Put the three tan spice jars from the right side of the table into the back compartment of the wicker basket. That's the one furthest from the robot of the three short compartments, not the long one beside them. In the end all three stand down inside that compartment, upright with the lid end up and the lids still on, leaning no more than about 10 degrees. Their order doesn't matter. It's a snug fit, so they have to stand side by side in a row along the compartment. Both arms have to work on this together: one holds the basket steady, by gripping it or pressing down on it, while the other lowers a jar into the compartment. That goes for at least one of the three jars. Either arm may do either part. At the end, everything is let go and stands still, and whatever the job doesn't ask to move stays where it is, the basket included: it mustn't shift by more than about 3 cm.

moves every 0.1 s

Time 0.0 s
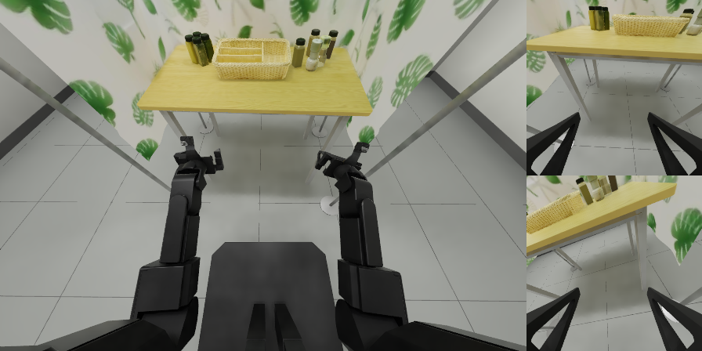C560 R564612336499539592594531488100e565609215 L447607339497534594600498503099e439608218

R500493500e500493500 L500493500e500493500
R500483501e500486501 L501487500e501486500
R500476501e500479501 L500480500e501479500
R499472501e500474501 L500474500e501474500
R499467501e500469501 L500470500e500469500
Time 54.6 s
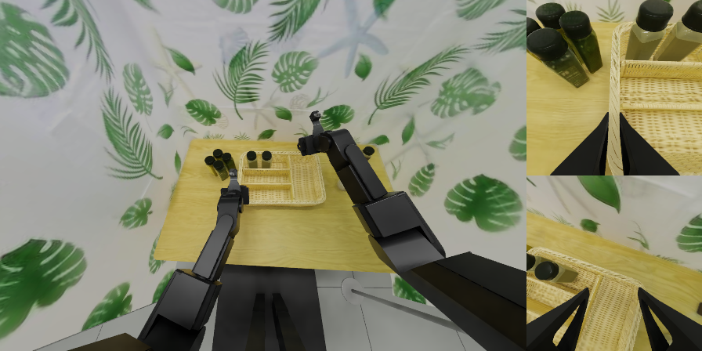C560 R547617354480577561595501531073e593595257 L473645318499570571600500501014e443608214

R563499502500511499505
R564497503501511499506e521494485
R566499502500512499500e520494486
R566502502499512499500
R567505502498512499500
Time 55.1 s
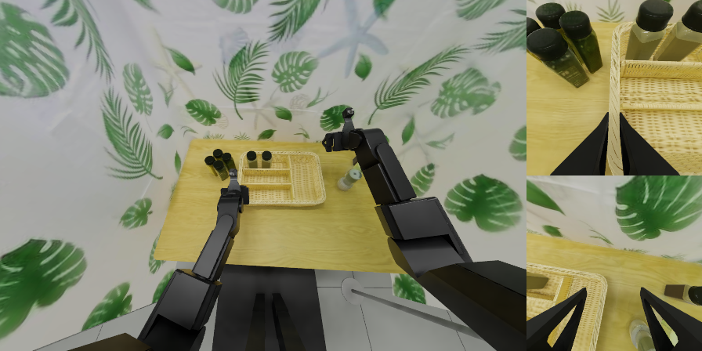C560 R574615357490576565599501514079e602593252 L473645318499570571600500501014e443608214

R570505502498513499505
R569504501498513499505
R568504501498512499506
R569503501499512499500
R570501502499513498500
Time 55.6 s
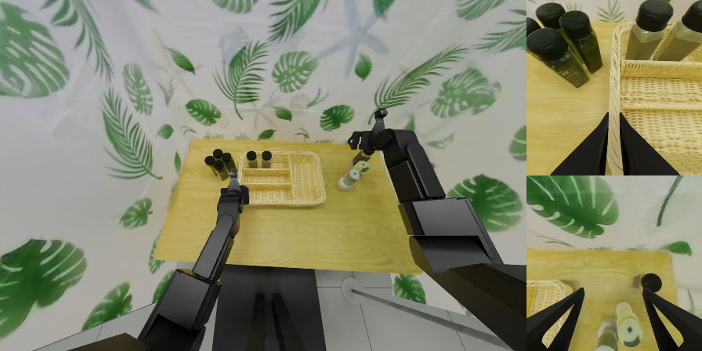C560 R603617357503576565600501495086e610588249 L473645318499570571600500501014e443608214

R568500503499513499500
R555509506499510499500
R544515509500508499500
R527521507499505500500
R516522504498503500500
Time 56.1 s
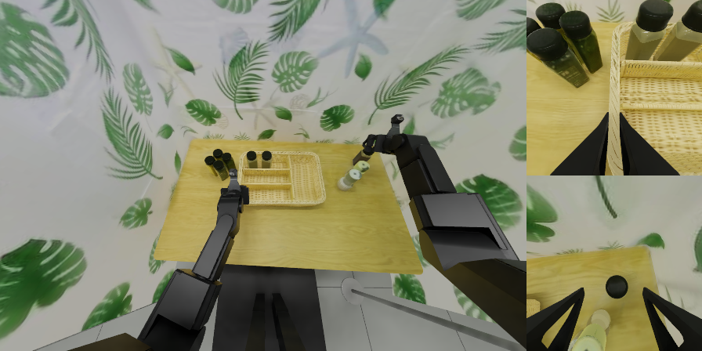C560 R622625359511577563599500483086e613585251 L473645318499570571600500501014e443608214

R508511504
R504501504
R501496505
R501495505
R501495505
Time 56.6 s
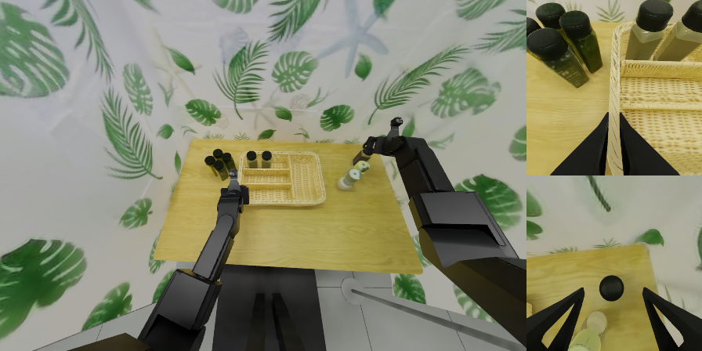C560 R623627359512577562598500482086e613585251 L473645318499570571600500501014e443608214

R500496503
R500498501
hold
hold
R499505502
R497512503
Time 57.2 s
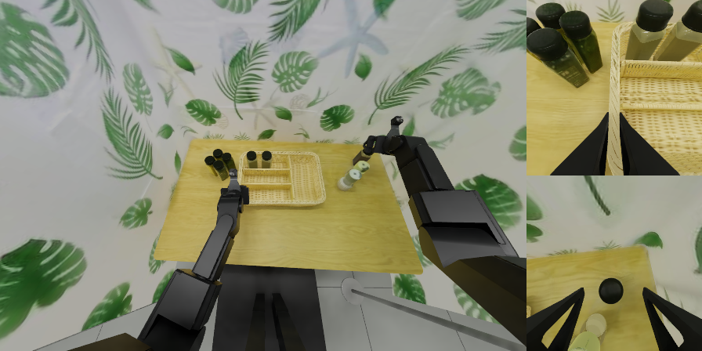C560 R624628360513577563598499482086e613585252 L473645318499570571600500501014e443608214

R496515503
R495514502
R498511502
R499506502
R498505502
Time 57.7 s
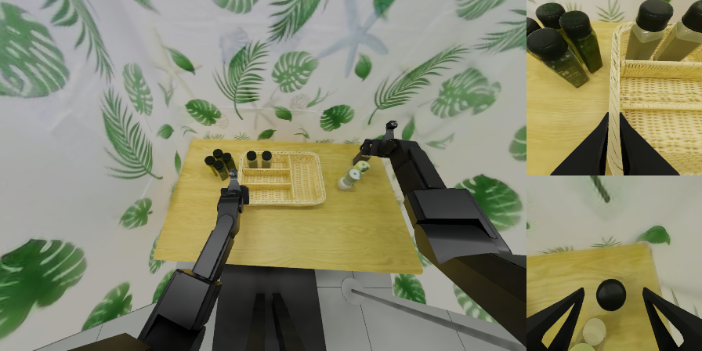C560 R624633361512577562598499482086e611585254 L473645318499570571600500501014e443608214

R497506502
R497507502
R497508502
R498505502
R497502501
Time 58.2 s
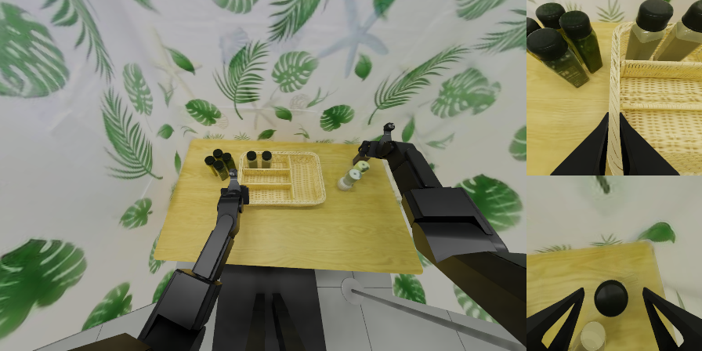C560 R624636362512577562598499482086e611585255 L473645318499570571600500501014e443608214

R497500501
R497499501
R497499501
R497499501
R498499501
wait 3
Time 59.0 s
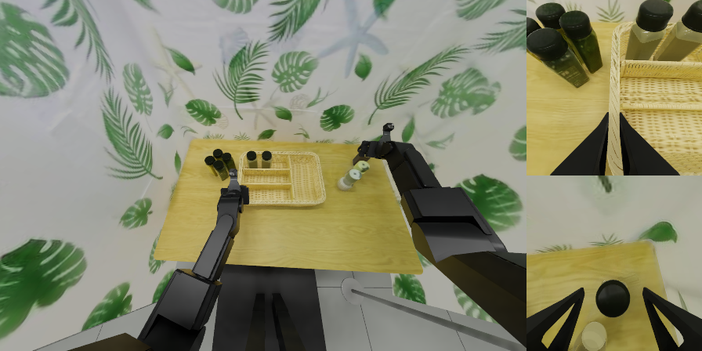C560 R623636362512577562598499482086e611585255 L473645318499570571600500501014e443608214

R500498501501500500460
R500499500501500500460
R500499500500500500462
R500500499500500500483
R500499500500500500491
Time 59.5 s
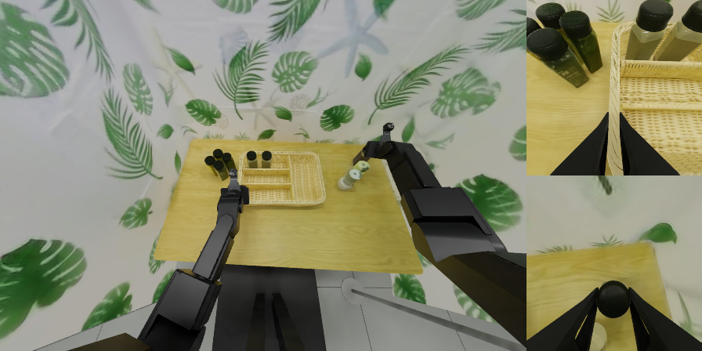C560 R623636362512577563598499482043e611585255 L473645318499570571600500501014e443608214

R500499500500500500491
R500499500500500500491
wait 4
R500490502501500500490
R501481504502500500490
R501467505503500499490
R503452506505500499490
R495441505506499499490
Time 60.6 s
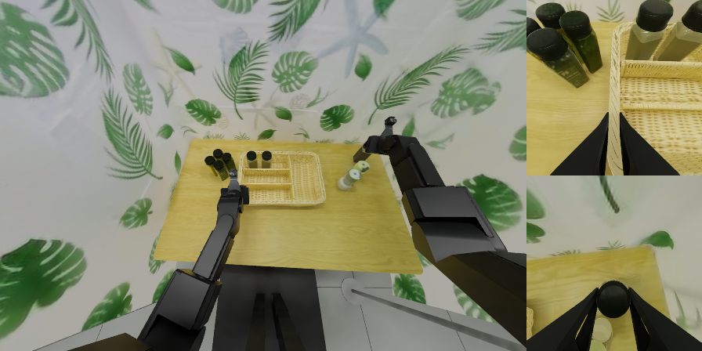C560 R620628363511577563598501482043e611585255 L473645318499570571600500501014e443608214

R493437501504500498490
R478444498504494497490
R464454497504488498490
R454472494503486498490
R448488491501486498490
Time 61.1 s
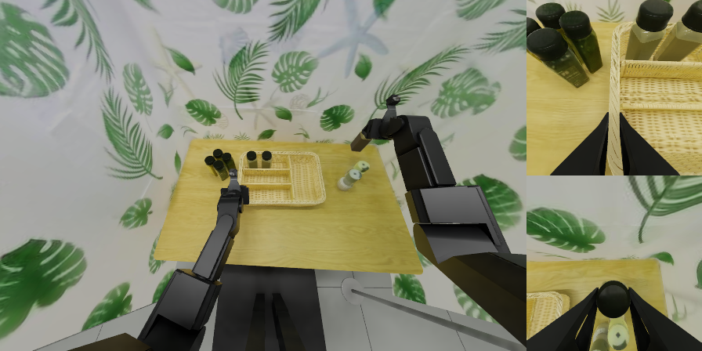C560 R604608363503575566600500495043e611585255 L473645318499570571600500501014e443608214

R444498489500486499490
R437500490501486500490
R436500490500486500490
R438500490500486500490
R440499491501487500490
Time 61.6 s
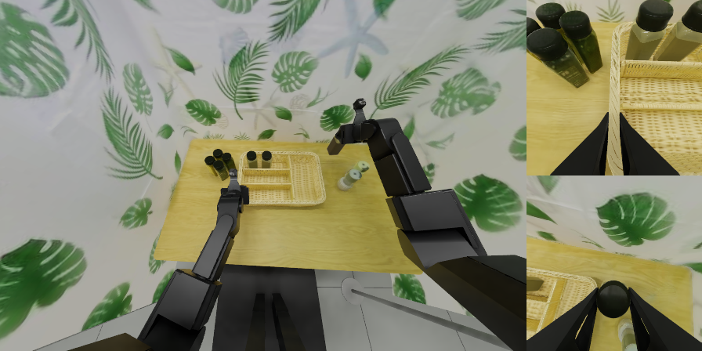C560 R576609360489576564599500517043e604590255 L473645318499570571600500501014e443608214

R440499491501487500490
R439499490500487500490
R439499490500487500490
R439497491501487500490
R440497492501487500490
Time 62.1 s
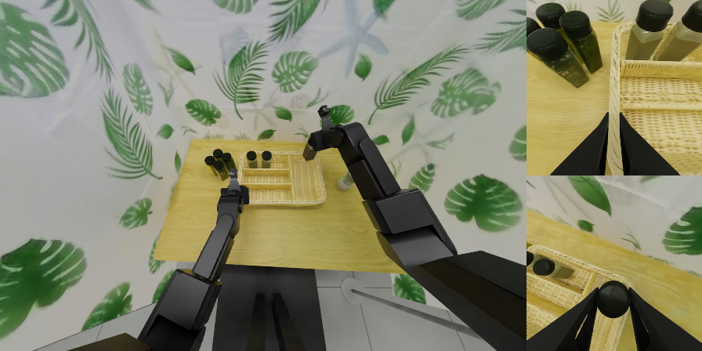C560 R547613354476578558593500538043e595594259 L473645318499570571600500501014e443608214

R441494494502487501490e474506512
R443491497502487501490e474504514
R451491498501490501490
R460494499501491500490
R472497499501494500490
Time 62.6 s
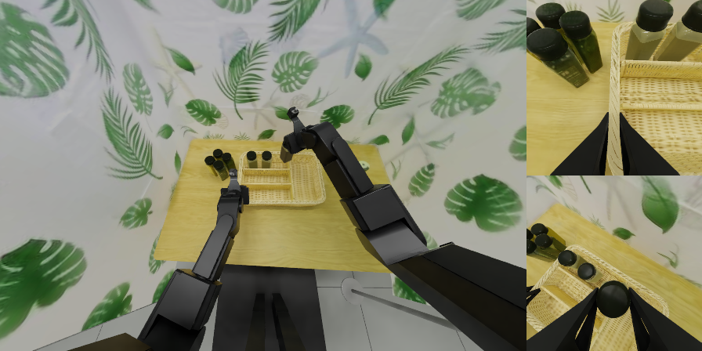C560 R524612352465577554584501554043e585596264 L473645318499570571600500501014e443608214

R480499499500496500490
R489498501
R496496503
R500496504
R500496503
R500496503
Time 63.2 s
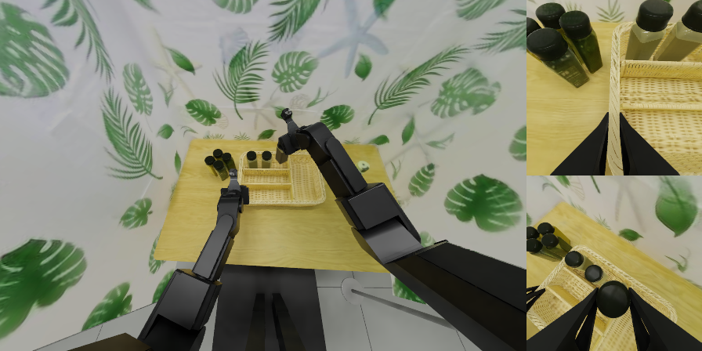C560 R519612351463577552582501557043e582596265 L473645318499570571600500501014e443608214

R500497502
R500498501
hold
hold
R501507500
R501515501
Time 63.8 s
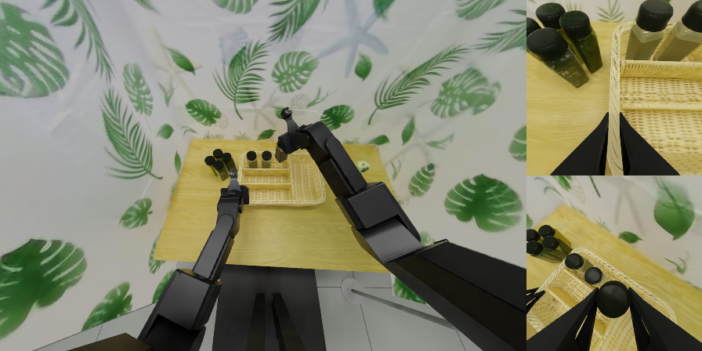C560 R519612352463576553582501557043e582596265 L473645318499570571600500501014e443608214

R502525499
R503532497
R503535495497500498490
R503534493497500498490
R502529491497500499490
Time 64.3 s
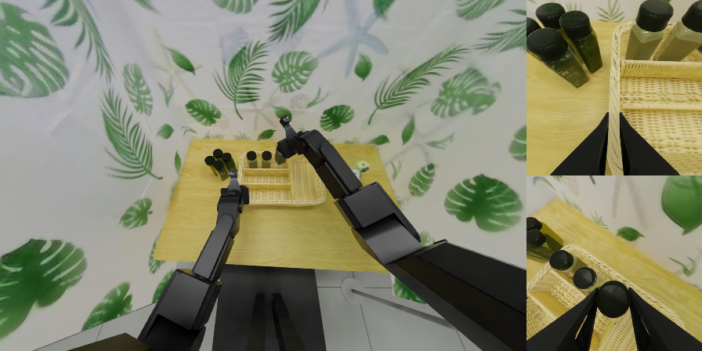C560 R519621355463575555582499557043e582596265 L473645318499570571600500501014e443608214

R502525491497500499490
R501521493
R501519493
R500516493
R500515492
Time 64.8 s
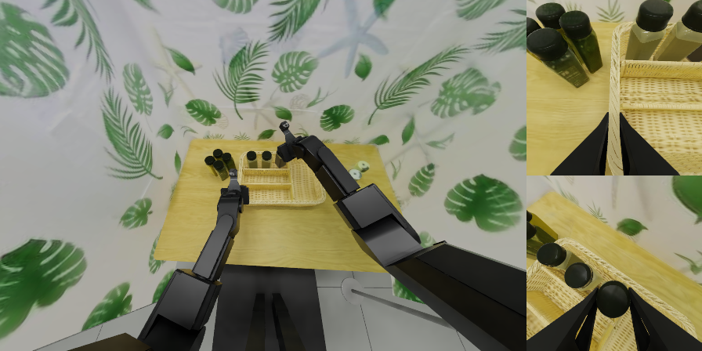C560 R520627354464576554582499557043e582596264 L473645318499570571600500501014e443608214

R499515492
R499516492
R499517491
R499514491
R498511492
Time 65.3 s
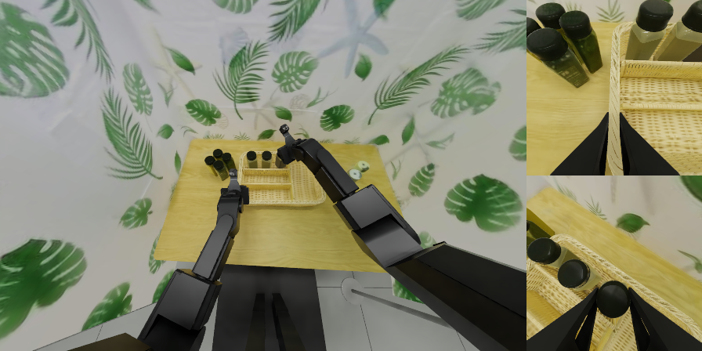C560 R520630354464576554582499557043e582597264 L473645318499570571600500501014e443608214

R498508492
R498507493
R498507493
R498507493
R498506493
R499503496
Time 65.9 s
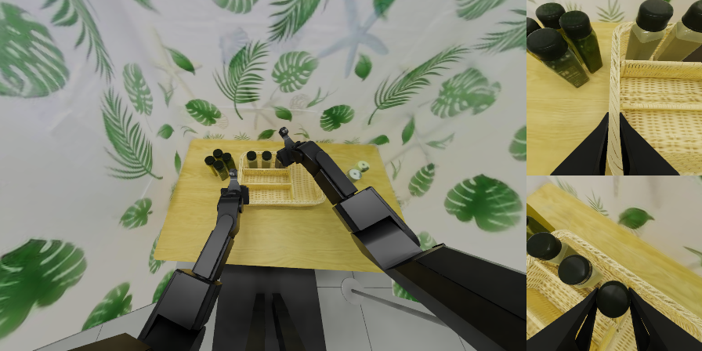C560 R519632353464577553582500557043e582597263 L473645318499570571600500501014e443608214

hold
hold
hold
R500499500500500500522 L501499500500500500531
R500499500500500500522 L500499500500500500531
R500499500500500500517 L500499500500500500522
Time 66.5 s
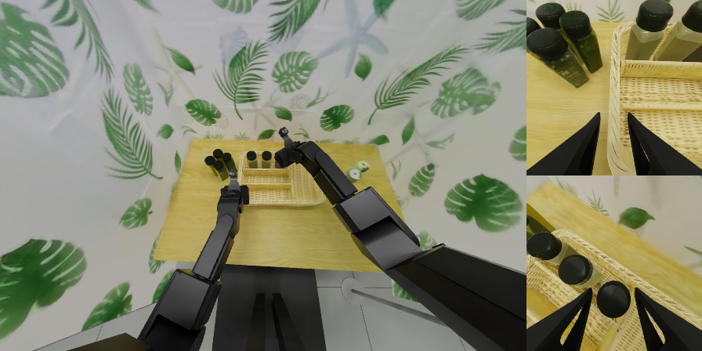C560 R519633352464577553582500557063e582597263 L473645318499570571600500501041e443608214

L500499500500500500505
hold
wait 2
R501490498 L500492498
R502482497 L500485496
R504467494 L500472495
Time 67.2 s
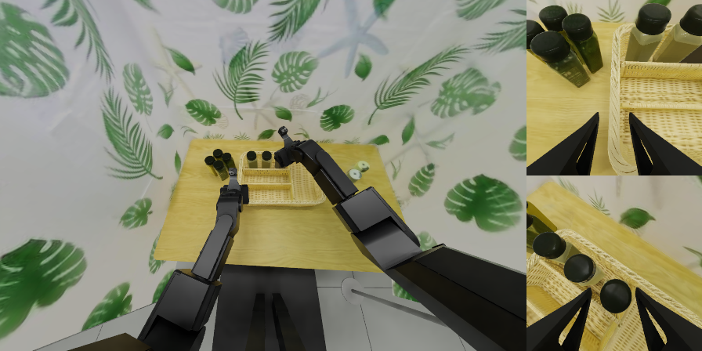C560 R519629351464578551582500558064e582597262 L473642318498571570600500502043e443608213

R509460491 L501467492
R516460485 L502464484
R525466480 L501463479
R524477482 L500468481
R516484488 L499476486
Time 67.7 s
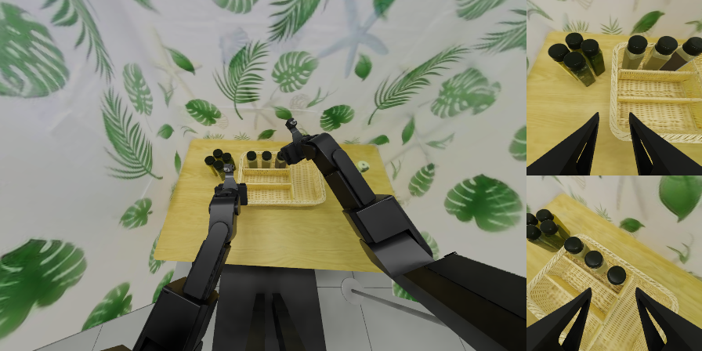C560 R523615344463577552582500558064e587598258 L474627312499571570600500502043e443608209

R510488493 L499483489
R511491495 L499488490
R512495496 L500491493
R511497497 L499493493
R509499498 L499494493
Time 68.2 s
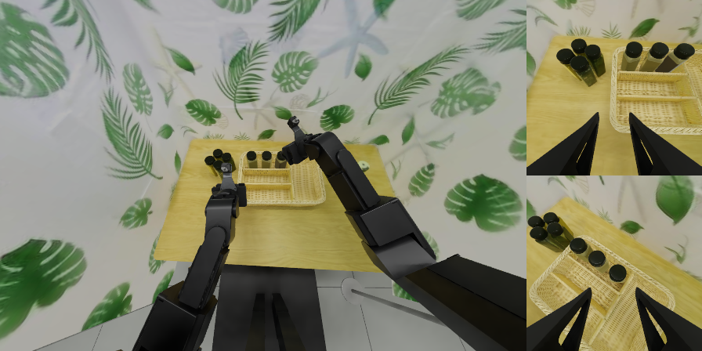C560 R524612342462576553581500558064e588598256 L474622309499570571600499502043e443607207

R509499499 L499493492
R509499499 L499493492
R509500499 L500493492
R507500500 L499496494
R503499500 L499498496
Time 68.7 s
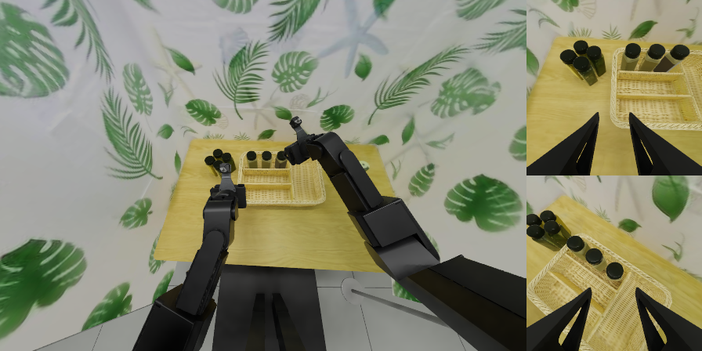C560 R526613342463577553582500557064e589598256 L474620307499570571600499502043e443607206

L499499497
L499499497
L499499497
L499500497
L500500498
hold
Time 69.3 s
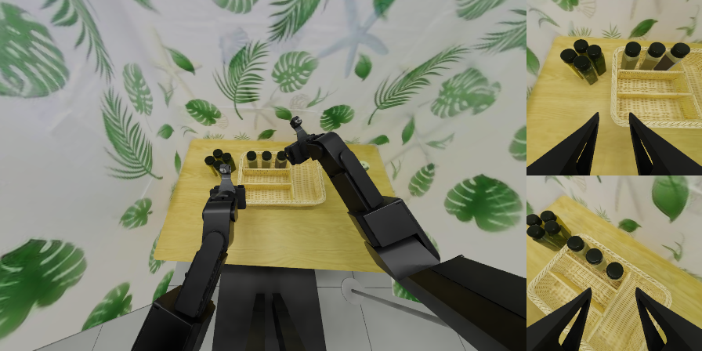C560 R526612342463577553582500557064e589597256 L474620306499571571600500502043e442607205

hold
hold
hold
hold
hold
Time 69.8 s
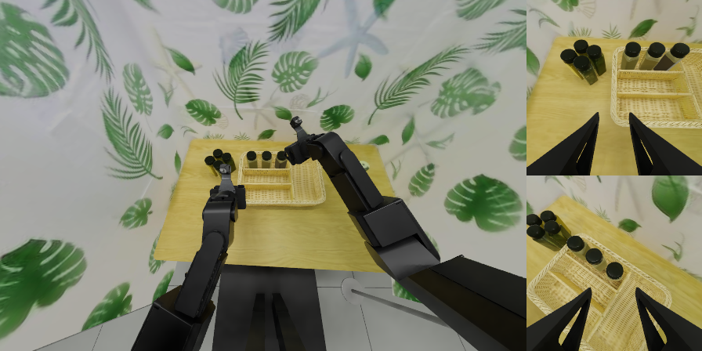C560 R526612342463577553582500557064e589597256 L474620306499571571600500501043e442607205

hold
hold
hold
hold
hold
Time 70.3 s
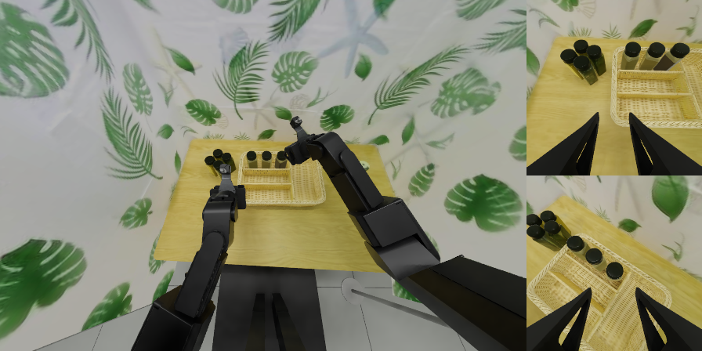C560 R526612342463577553582500557064e589597256 L474620306499571571600500501043e442607205

done
